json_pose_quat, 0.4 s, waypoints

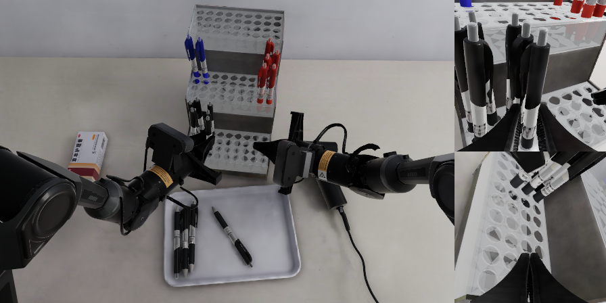R 423 -36 75, 45 80 -38, 74 -11 66, 0. L 418 77 101, 81 -52 -27, -53 -85 6, 13. Camera 12 5 718, 52 4 -85, 4 -100 -2
{"right": {"position": [0.423, -0.036, 0.075], "rotation": [0.072, -0.500, -0.665, -0.551], "gripper": 0.000}, "left": {"position": [0.418, 0.077, 0.101], "rotation": [0.189, 0.770, -0.201, 0.576], "gripper": 0.013}}

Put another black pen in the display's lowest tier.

{"right": {"position": [0.419, -0.038, 0.065], "rotation": [0.076, -0.507, -0.669, -0.538]}, "left": {"position": [0.417, 0.077, 0.101], "rotation": [0.188, 0.771, -0.203, 0.574], "gripper": 0.026}}
